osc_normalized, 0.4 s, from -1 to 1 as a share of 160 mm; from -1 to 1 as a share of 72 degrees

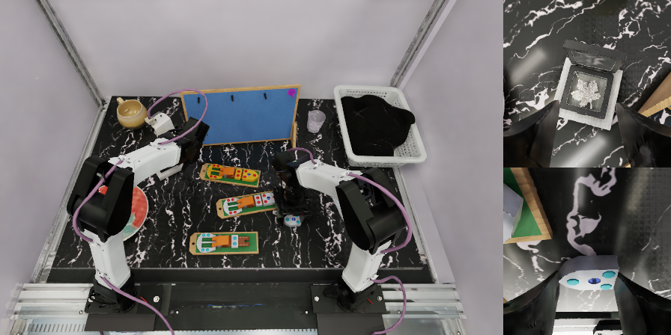R 232 -169 13, -2 -2 -100, 11 -99 1, 53. L 432 240 100, 56 65 -52, 75 -67 -2, 60. Camera -124 -21 889, 54 -2 -84, 0 -100 2

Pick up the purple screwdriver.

[-0.005, -0.018, 0.015, -0.003, 0.004, -0.002, -0.67, 0.000, 0.000, 0.000, 0.000, 0.000, 0.000, -0.42]
